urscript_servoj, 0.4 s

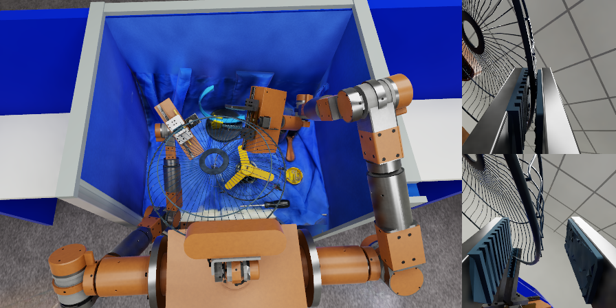R joints 33 104 92 94 -70 -132 -6, 316 -10 666, -25 74 63, 82 -19 54, 37. L joints 50 109 91 87 26 79 -58, 296 108 658, -44 -12 89, 74 51 44, 5. Camera -2 7 1238, 37 -2 -93, -5 -100 0
servoj([0.5761, 1.8065, 1.5973, 1.6467, -1.2199, -2.3055, -0.1062]) # right
rq_move(149) # right
servoj([0.8766, 1.9092, 1.5925, 1.5136, 0.4457, 1.3818, -1.0156]) # left
rq_move(241) # left

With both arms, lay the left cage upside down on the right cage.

servoj([0.8663, 1.7755, 1.2989, 1.3762, -1.5642, -2.0261, -0.1305]) # right
rq_move(148) # right
servoj([0.8757, 1.9164, 1.5852, 1.5107, 0.4401, 1.3799, -1.0088]) # left
rq_move(255) # left
